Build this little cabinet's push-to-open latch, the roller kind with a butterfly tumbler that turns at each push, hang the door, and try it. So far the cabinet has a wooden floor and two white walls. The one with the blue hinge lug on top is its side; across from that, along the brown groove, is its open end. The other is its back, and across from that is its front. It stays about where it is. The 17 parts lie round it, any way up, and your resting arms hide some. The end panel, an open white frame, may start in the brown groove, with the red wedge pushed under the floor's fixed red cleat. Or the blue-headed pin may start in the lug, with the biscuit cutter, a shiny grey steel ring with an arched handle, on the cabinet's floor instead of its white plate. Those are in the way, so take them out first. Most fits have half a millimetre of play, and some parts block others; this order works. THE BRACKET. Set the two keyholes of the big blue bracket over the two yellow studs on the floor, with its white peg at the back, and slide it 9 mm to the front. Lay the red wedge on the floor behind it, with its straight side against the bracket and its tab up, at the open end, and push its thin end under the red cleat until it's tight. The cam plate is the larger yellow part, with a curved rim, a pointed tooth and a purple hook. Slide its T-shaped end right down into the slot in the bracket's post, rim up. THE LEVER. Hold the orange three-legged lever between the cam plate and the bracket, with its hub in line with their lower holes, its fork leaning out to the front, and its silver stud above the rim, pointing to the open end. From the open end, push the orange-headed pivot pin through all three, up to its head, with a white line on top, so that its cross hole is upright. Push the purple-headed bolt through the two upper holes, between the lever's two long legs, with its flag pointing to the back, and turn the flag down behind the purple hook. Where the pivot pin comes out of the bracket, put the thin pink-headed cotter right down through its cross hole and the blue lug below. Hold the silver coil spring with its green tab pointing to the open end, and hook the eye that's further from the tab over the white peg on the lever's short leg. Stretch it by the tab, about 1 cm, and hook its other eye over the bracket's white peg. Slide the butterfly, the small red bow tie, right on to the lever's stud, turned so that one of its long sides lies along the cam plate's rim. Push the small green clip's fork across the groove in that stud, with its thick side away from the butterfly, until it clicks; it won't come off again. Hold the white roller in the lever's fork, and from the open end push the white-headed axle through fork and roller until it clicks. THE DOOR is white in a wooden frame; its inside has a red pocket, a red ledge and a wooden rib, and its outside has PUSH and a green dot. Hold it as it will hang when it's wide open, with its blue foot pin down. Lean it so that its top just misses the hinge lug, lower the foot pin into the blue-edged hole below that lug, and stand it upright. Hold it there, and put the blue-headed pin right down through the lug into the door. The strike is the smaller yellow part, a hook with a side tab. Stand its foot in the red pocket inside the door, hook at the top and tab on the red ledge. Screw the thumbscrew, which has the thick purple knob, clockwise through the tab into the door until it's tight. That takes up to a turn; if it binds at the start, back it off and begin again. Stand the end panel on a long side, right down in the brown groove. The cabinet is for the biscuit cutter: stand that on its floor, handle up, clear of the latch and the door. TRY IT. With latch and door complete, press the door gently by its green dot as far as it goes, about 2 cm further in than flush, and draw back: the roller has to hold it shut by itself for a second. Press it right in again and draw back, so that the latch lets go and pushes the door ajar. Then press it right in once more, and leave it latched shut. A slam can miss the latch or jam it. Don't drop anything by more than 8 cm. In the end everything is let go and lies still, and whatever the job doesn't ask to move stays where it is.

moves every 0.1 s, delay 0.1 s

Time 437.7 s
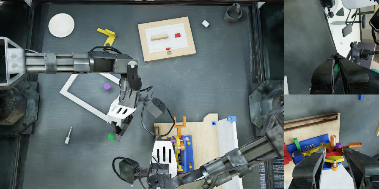C578 R521681251508589546498454589030 L488674256489552415481415450000

L555508493490480507500
L534502496494488503500
L517499498497495500500
L508496499
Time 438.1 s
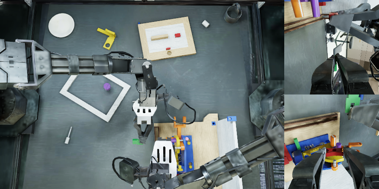C578 R521681251508589546498454589030 L503678254503544410500410456000

L505496499
L504496499
L504497499
L504497499
L504497499
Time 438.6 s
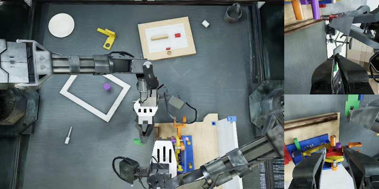C578 R521681251508589546498454589030 L504678254504544410500410456000

L503497499
L502497499
L502497499
L502498499
L502497499
L502497499
L502497499
L502497499
L502497500
L501498500
L502498500
L502498500
L501498500
L501498500
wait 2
L501498500
R503500500500499502500
R506500501501498503500
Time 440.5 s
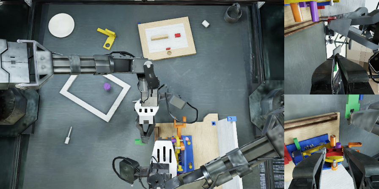C578 R521681251508589546498454589030 L504677254504543410499410457000

R505500500501498503500
R506500498501498504500
R508501498502497504500
R506500497502497503500
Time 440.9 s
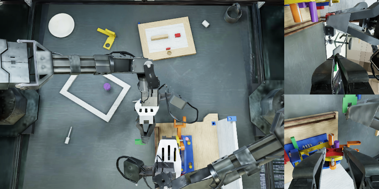C578 R523681252504588547499453588030 L505677254504543410499410457000

R504501498501498502500
R502502499
R500501498
R500501498
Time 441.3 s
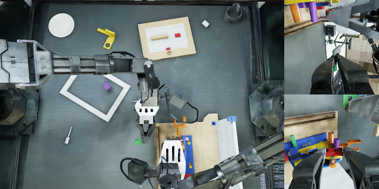C578 R524681252501588547499453588030 L505677254504543410499410457000

R500502498
R500502498
R500501498
R500501498
R500501498
R501502497
R501502496
R501502496
R501502496
R501502496
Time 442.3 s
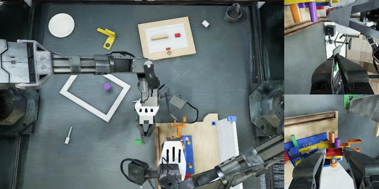C578 R524681251501588547499453588030 L505677254504543410499410457000

R501502497
R501502497
R500502498
R500502498
R500502498
R500502498
hold
R500502498
R500502499
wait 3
R500502501
R501502502
R502502502
R503501501
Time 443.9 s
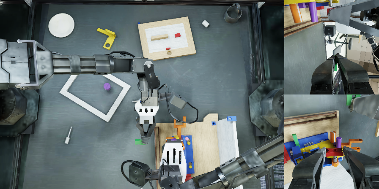C578 R524681250500588547498453588030 L505677254504543410499410457000

R504500501
R505501501
R504500501
R504498501
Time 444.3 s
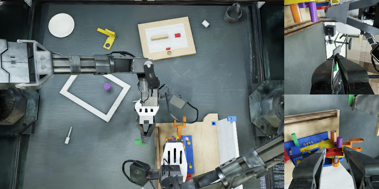C578 R525682250501588548498452588030 L505677254504543410499410457000

R506497500
R508497500
R508496500
R509497500
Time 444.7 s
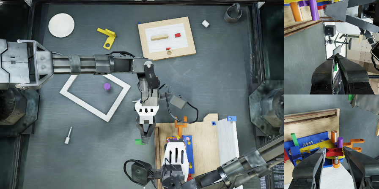C578 R526682251500588548499452588030 L505677254504543410499410457000

R511497500
R500500500500500500500
R500500500500500500500
hold
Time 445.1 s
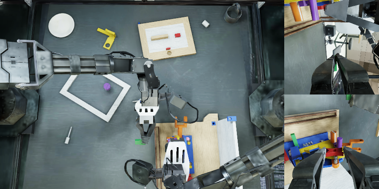C578 R526681251498588548499452588030 L505677254504543410499410457000

hold
R501499499
R502498499
R502497500
R502496499
R502496500
R503496500
R503495500
R504495499
R505495500
R505494499
R505494499
R505495499
R505495499
R505495499
R505495499
R505495499
R505495499
R505495499
R505496499
R505495499
R505495499
R504496499
R503495498
R503495498
R503495498
R503494498
R503494498
R503494498
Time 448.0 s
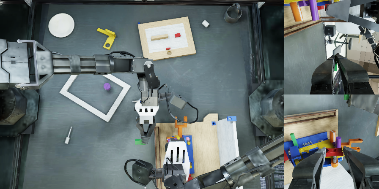C578 R526681251498588548500452588030 L505677254504543410499410457000

R503494497
R503495498
R503495497
R502496498
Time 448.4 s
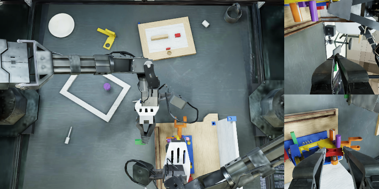C578 R526681251499588548499452588030 L505677254504543410499410457000

R500496499
R500496499
R499496499
R500497499
R500497499
R501496499
R502496499
R503495499
R504495499
R506495498
R506496499
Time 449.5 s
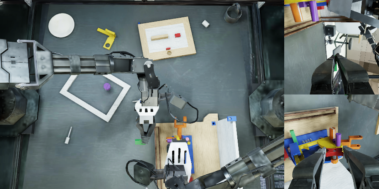C578 R527680251500588548499452588030 L505677254504543410499410457000

R506496498
R507496498
R508496498
R509496498
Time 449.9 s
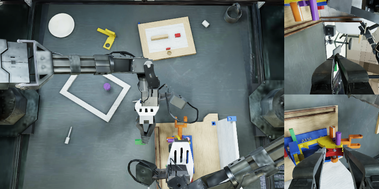C578 R528680251499588548500452588030 L505677254504543410499410457000

R509496498
R510496498
R509495498
R508495498
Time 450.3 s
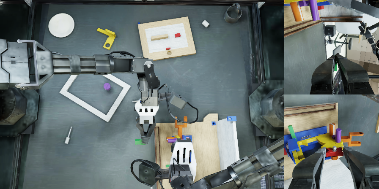C578 R530680251499588548500452588030 L505677254504543410499410457000

R507495498
R507496499
R507496498
R507496498
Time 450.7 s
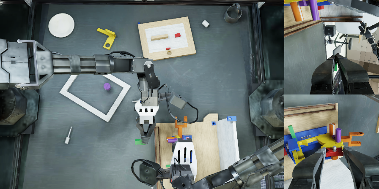C578 R530680251498588548500452588030 L505677254504543410499410457000

R507496498
R507495498
R507496498
R507495498
R507496498
R507495498
R507496498
R507496498
R502497498500499500514
R498499499
R498499499
R498499500499500500496
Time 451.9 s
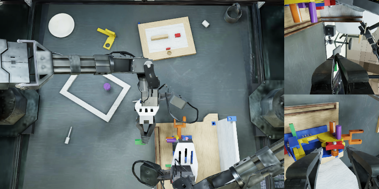C578 R531680250498588548500452588042 L505677254504543410499410457000

R498499500
R497499500
R497499501
R497498501
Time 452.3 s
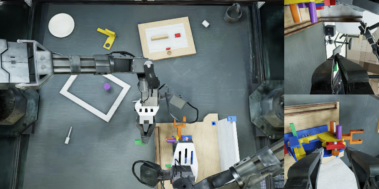C578 R531680250499588547500453588039 L505677254504543410499410457000

R498499501
R498493498
R498486495
R498477489
R499470485
R499478488
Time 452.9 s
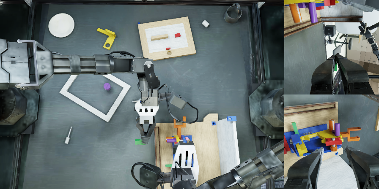C578 R531675248499588547501453588039 L505677254504543410499410457000

R499489493
R498496498
R498498500
R498498500
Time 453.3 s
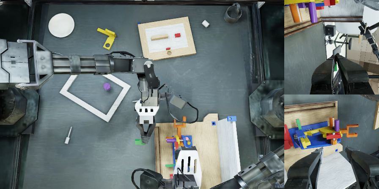C578 R531672246499588547500453588039 L505677254504543410499410457000

R498498500
R498498500
R498498500
R498498499
R498499500
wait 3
R496497501499489495500 L505500501496492509500
R495495504498478489500 L509499505493483518500
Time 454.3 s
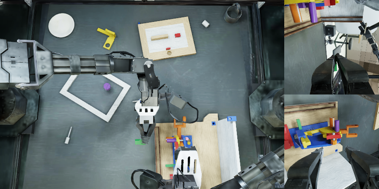C578 R530671246498588547497453588039 L505677253505543410501410457000

R493493506497469484495 L514499507491475527500
R491491509496466482495 L516499510489471531500
R490490510495464481495 L517498510488470532500
R491489509495463481500 L517496509488470532500
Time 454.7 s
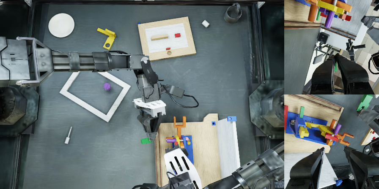C578 R528669247499590543453462579034 L510677256519537409542413474000

R491490509495463481500 L517494509488470532500
R492490508495463481500 L517492509488470532500
R492491509496464480495 L517493510488470532500
R492492509496464480495 L516492511489470531500
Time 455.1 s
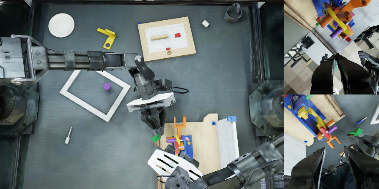C578 R525665250501593538413482546031 L516676259537536414578438509000

R492492509495463480495 L514493509490474527500
R492492509495463480500 L511494506492478523500
R492492510496463479500 L505495501495487513500
R493492509496463479500 L501496497499495505500
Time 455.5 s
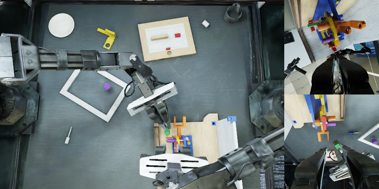C578 R522661253508593535401511492026 L522675264551541425586471543000

R494493508496468482500 L498496496
R495494507496473484500 L497497494
R497497505498485491500 L497496496
R499499503499495496500 L497496496
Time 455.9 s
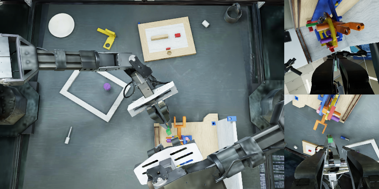C578 R519659255513593535414528458026 L523675264552542425585472543000

L497497496
L497497496
R501501502 L497497496
R501501502 L498498496
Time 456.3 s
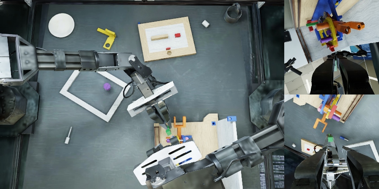C578 R519659255513593535414528458026 L522674263552542425586472543000

L499499497
hold
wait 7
R501507505497500500500
R502511509495501500500
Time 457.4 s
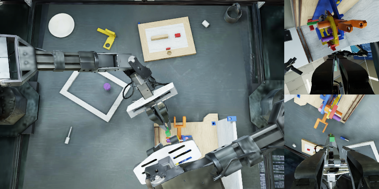C578 R520660255514593534414529457026 L522674262551542425586472543000

R502510511495501501500
R503506509496501501500
R503506505
R503506504
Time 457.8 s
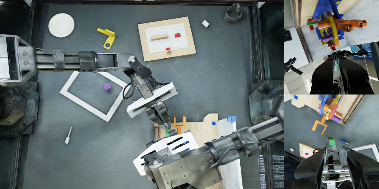C578 R520663258515594530414527457026 L522674262551542425586472543000

R503503503
R503503502
R503503502
R503505503
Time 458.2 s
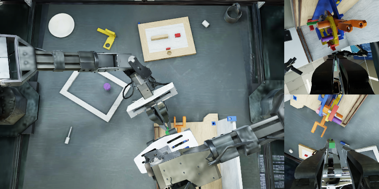C578 R520666259515594529414527457026 L522674262551542425586472543000

R503505504
R503501502
R502498501
R502497500
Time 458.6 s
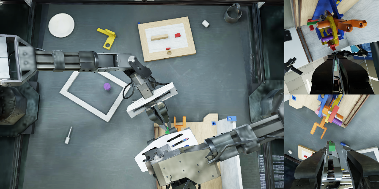C578 R520668259515594529414527457026 L522674262551542425586472543000

R502497500
R502497500
R502497500
R502497500
R502497500
R502497500
R502497500
R502498500
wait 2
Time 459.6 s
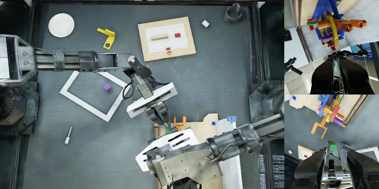C578 R521667260515595529414527457026 L522674262551542425586472543000

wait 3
R501502501
R501505502499499501500
R501506503
R501506503
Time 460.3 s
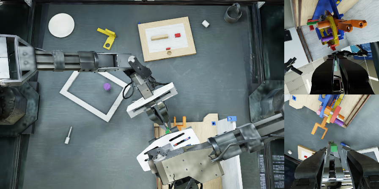C578 R521669260513595528414525456026 L522674262551542425586472543000

R501504503500500500495
R500502502500500500495
R499500502500500500490
R499500501500500500490
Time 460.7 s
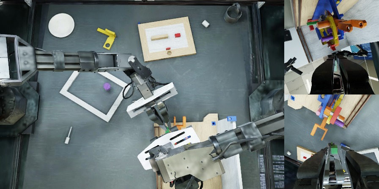C578 R521670260513595528414525456020 L522674262551542425586472543000

R499500501500500500491
R499500500500500500493
R500500501500500500495
R500500501500500500495
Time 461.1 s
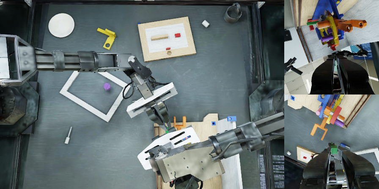C578 R521670260513595528414525456010 L522674262551542425586472543000

R499500501500500500495
R499500501500500500495
R500500501500500500505
hold
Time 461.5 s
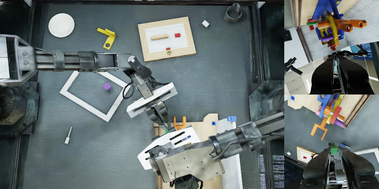C578 R521670260513595528414525456010 L522674262551542425586472543000

hold
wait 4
L500499500500500500506
L500499499500500500506
L500500499500500500506
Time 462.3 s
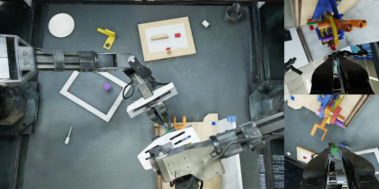C578 R521670260513595528414525456010 L522674262551542425586472543001

L500500500500500500505
L500499500500500500505
L500499500500500500505
L500500500500500500509
L500499500500500500509
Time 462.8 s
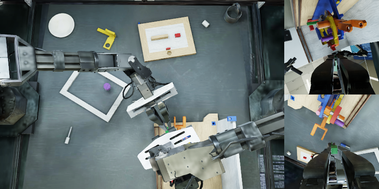C578 R521670260513595528414525456010 L522674262551542425586472543005

L500500500499500500505
hold
hold
hold
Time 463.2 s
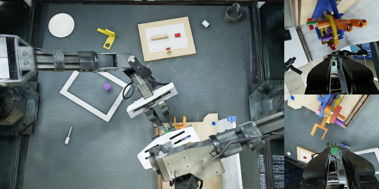C578 R521670261513595528414525456010 L522674262551541425586472543009

L496498505
L492495510
L494495509
L494494512
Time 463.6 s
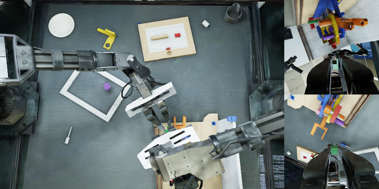C578 R521669261513595528414525456010 L521673263551541424586473543009

R500501498 L494494512
R501501497 L493494514
R502501496 L493493513
R501501497 L493495511
